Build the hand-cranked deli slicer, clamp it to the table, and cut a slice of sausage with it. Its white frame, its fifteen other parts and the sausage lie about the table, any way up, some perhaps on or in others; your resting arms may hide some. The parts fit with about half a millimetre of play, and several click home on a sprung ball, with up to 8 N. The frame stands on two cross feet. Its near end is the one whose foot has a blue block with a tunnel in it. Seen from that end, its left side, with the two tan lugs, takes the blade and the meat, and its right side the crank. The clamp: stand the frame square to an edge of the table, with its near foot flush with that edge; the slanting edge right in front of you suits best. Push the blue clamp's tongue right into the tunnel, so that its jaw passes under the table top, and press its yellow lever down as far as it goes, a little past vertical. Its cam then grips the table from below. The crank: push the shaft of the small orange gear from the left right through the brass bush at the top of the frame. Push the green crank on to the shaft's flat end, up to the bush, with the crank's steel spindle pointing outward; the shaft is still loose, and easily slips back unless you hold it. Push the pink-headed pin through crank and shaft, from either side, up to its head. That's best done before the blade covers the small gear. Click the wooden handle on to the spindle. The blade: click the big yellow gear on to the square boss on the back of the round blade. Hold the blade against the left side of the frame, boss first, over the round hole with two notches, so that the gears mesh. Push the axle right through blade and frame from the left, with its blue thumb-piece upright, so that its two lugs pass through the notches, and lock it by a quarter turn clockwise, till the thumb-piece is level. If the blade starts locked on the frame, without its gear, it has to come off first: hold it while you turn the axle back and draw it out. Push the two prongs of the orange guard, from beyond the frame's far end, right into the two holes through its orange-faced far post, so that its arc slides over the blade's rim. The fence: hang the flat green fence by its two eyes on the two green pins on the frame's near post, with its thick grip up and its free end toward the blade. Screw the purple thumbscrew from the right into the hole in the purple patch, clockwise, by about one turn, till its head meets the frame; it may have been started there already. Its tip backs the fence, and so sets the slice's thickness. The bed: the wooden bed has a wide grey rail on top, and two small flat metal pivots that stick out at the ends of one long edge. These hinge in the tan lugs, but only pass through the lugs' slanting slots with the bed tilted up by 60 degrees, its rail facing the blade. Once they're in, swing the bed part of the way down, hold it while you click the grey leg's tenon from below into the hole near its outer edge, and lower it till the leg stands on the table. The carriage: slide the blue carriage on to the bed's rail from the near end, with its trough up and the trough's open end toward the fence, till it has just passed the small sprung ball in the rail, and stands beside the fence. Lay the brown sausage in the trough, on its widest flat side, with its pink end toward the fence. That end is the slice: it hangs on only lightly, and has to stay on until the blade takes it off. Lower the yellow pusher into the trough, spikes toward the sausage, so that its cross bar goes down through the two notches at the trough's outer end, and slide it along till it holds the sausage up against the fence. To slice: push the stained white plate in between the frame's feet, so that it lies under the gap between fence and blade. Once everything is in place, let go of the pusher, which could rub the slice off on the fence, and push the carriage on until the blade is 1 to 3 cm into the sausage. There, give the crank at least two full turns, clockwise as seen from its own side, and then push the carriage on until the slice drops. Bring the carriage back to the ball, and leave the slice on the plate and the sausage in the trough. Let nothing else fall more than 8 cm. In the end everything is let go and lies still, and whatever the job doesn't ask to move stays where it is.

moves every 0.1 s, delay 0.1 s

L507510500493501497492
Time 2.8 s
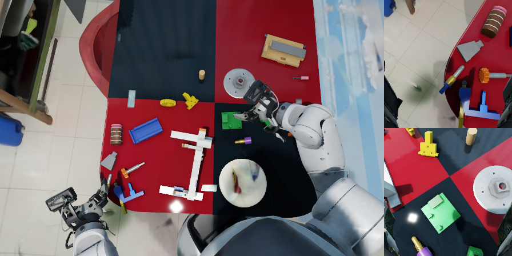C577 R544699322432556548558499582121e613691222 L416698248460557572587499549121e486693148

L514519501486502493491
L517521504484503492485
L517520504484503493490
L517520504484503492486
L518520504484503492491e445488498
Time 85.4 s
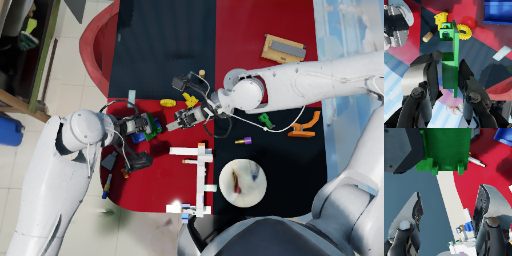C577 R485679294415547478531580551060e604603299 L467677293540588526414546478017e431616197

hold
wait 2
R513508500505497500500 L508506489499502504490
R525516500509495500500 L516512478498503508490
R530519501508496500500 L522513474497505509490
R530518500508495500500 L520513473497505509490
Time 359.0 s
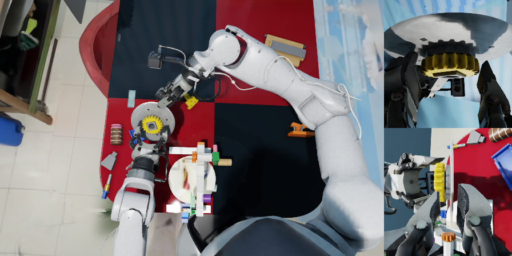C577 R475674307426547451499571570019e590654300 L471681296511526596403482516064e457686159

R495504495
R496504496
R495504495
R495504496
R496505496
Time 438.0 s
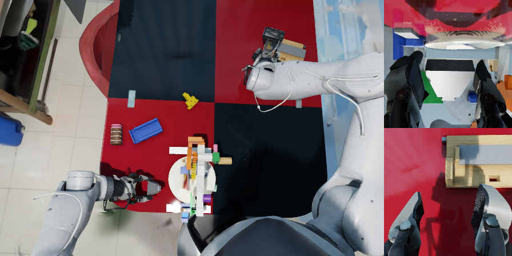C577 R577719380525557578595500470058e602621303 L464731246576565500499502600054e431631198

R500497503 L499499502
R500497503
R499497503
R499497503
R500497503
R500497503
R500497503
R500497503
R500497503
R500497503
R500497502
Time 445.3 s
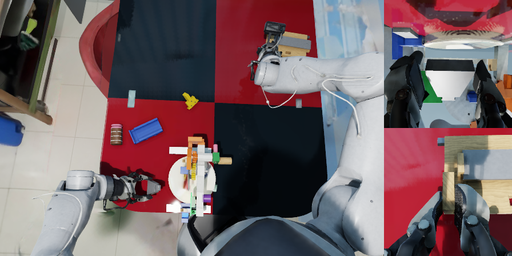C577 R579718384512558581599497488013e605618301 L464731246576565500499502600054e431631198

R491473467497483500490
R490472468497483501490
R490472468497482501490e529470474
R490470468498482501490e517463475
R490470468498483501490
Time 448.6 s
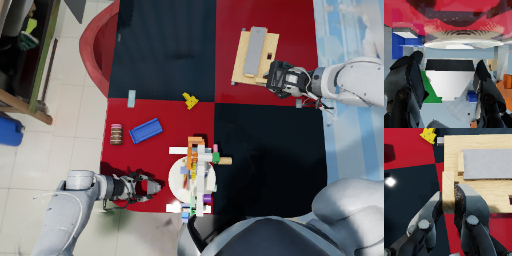C577 R554671326431567527514475596013e614567260 L464731246576565500499502600054e431631198

R476494495512481500490e505506508
R475493493513479501490e505507508
R475493491514478501490e505507509
R475492489514477501490e505507508
R475491486514476502490e505508509
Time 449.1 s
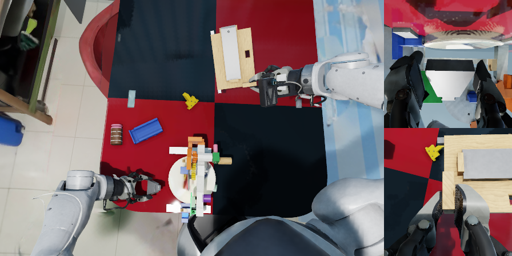C577 R542667321423562515477452585013e616570263 L464731246576565500499502600054e431631198

R475491485515475502490e506508509
R477492482515474502490e506509509
R479492479515474503490e506509509
R482493478515473503490e505509509
R485494476515472503490e505509509
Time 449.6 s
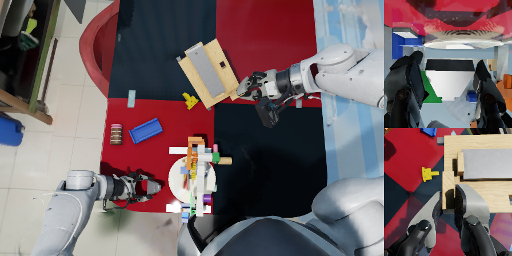C577 R532663311419559493446431548013e619574267 L464731246576565500499502600054e431631198

R489496477515472503490e506510509
R493498476515472502490e506510508
R497499478516472502490e506510508
R500501479515472501490e506510508
R504503482515473500490e505511508
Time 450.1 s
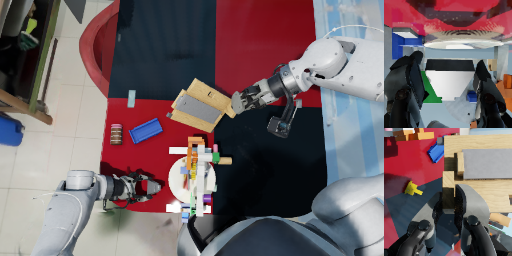C577 R531663299429563469435424495013e622579271 L464731246576565500499502600054e431631198

R508505485515473500490e505510508
R511507489515473500490e505511508
R513508494515474499490e505511508
R515509498515476497490e505511507
R517509503515477496490e505510506
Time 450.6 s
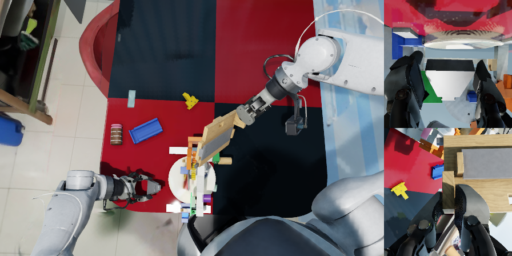C577 R539668294450577459447436444013e624583274 L464731246576565500499502600054e431631198

R518509507514478496490e504510506
R518509512514480496490e504510506
R518509515514481495490e504510506
R518507518514482495490e504510505
R517505520513484495490e504509505
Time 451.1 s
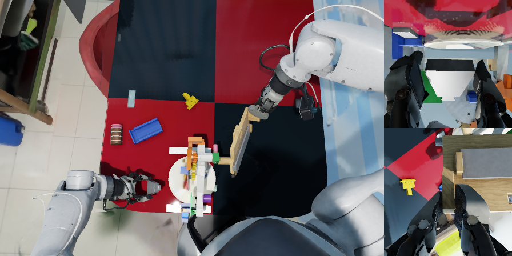C577 R551673302473591468469460414013e626588277 L464731246576565500499502600054e431631198

R516504522513486494490e503509504
R515503523513487494490e503508504
R514501523511488494490e503508504
R513500522510490495490e502507503
R512499522510491495490e503506502
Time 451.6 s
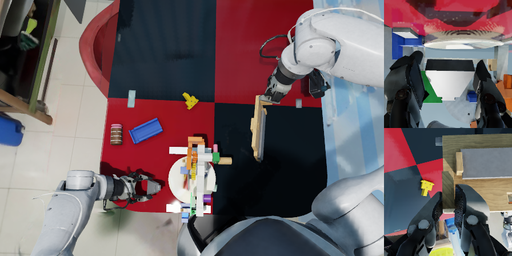C577 R560675314491599486487484402013e627592279 L464731246576565500499502600054e431631198

R511498520509492495490e503506502
R508497518508494496490e502505502
R506498514506495497490e502505502
R505498511505496498490e501504501
R503499508503497499490e501503501
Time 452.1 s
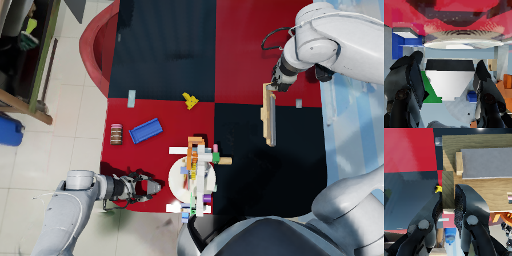C577 R565673323499600498496498400013e628594279 L464731246576565500499502600054e431631198

R501499504502499499490e500502501
Re500501501
hold
R499501498
R499501499
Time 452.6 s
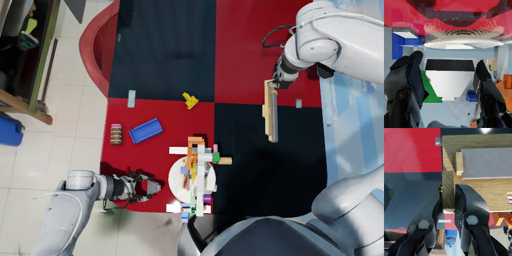C577 R566673325500600501497501400013e628594280 L464731246576565500499502600054e431631198

hold
hold
R484501495496499502490
R470501491492498504490
R465502489490497505490e468479512
R479503494494498502490e474479505
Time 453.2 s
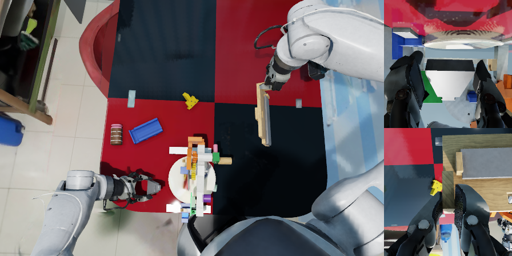C577 R555673321494599491500491400013e623592283 L464731246576565500499502600054e431631198

R481501495495499500490
R471500490493499503490
R465500488492498505490
R479501492495498502490
R479498492496499502490e480491504
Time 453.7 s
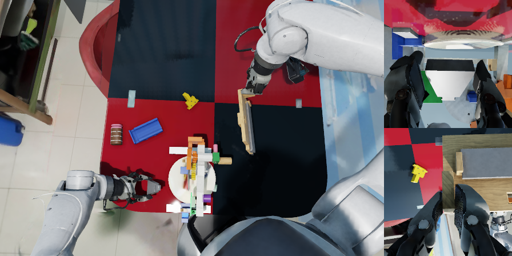C577 R544673317490598480503481402013e611587287 L464731246576565500499502600054e431631198

R472495487494499503490e477490504
R468494485494499503490
R479497490496499502490
R480495489497499502490
R474491484496500503490
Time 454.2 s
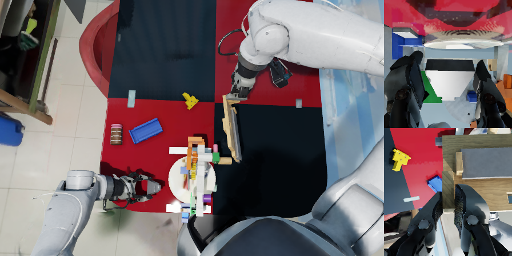C577 R532671311486595472505473404013e603585289 L464731246576565500499502600054e431631198

R469488481496499503490
R481492488
R480494488498500501490
R474493484498501502490
R469491480498500503490
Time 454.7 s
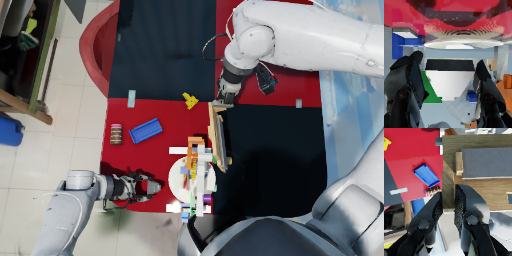C577 R520667304482593467506468406013e597582289 L464731246576565500499502600054e431631198

R481495486
R480498486499501501490
R473499482500503501490
R468499478
R481500485
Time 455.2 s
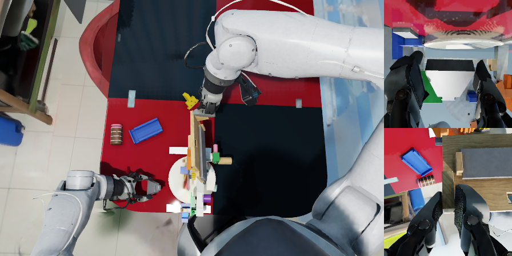C577 R506664295478592467504467406013e589580288 L464731246576565500499502600054e431631198

R480503486501502499490
R473505484502505499490
R468506478502503500490
R481505485
R482508485502501498490
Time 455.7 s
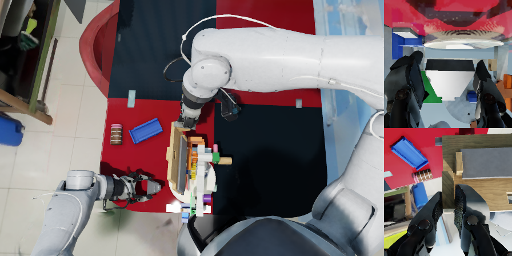C577 R494666288477593470499469405013e578577286 L464731246576565500499502600054e431631198

R476512483504504498490
R470513478505503498490
R483509484503501498490
R487515485504500497490
R486523484506500495490
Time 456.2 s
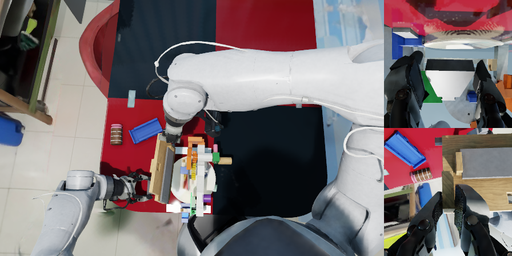C577 R484672282479595479492477403013e567576282 L464731246576565500499502600054e431631198

R484528477507498493490
R490518485505499496490
R495520486505498496490
R498528486507497493490
R499535480508495491490
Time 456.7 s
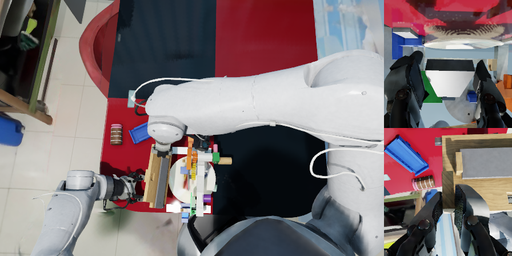C577 R480684274489599490493489401013e554577278 L464731246576565500499502600054e431631198

R499522487505497495490
R502519490503497496490
R504521492504498496490
R505522491504498495490
R506518492503498496490
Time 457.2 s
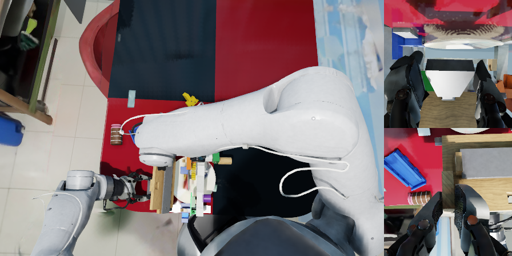C577 R481695269498600498497498400013e544580273 L464731246576565500499502600054e431631198

R504512495502498497490
R506509498
R507507500
R508506501
R507505500
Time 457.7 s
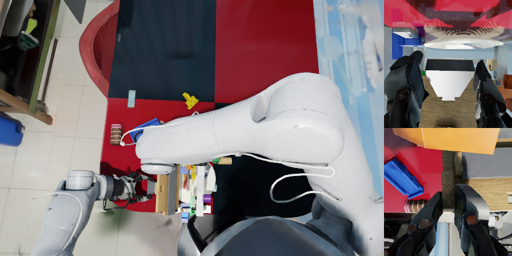C577 R483699267500600500499500400013e542582272 L464731246576565500499502600054e431631198

R507504501
R506504501
R506504501
R505503500
R504502501
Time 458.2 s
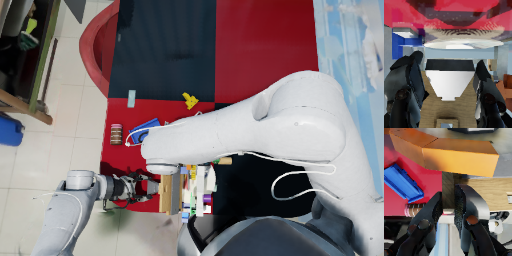C577 R486701267500600500499500400013e542582273 L464731246576565500499502600054e431631198

R501501501
R501500501
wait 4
R501502502499501500490
R501504502497502500490
R502506501495502500490
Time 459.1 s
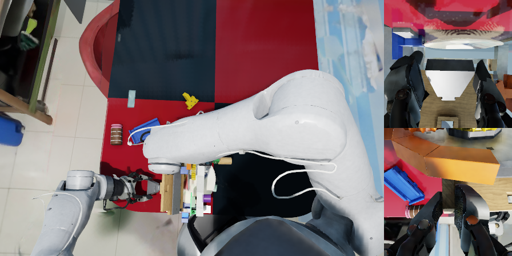C577 R486701268500600498498498400013e543582274 L464731246576565500499502600054e431631198

R501504500497501500490
R501504501498501500490
R501505501498501500490
R502505503497501500490
R502504503497501500490
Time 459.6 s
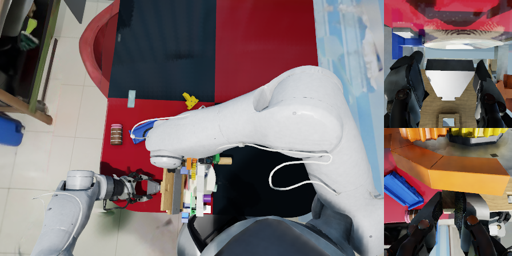C577 R487703268500600494496494400013e543584276 L464731246576565500499502600054e431631198

R502503504
R501502504
R500502503
R500501503
R500501502
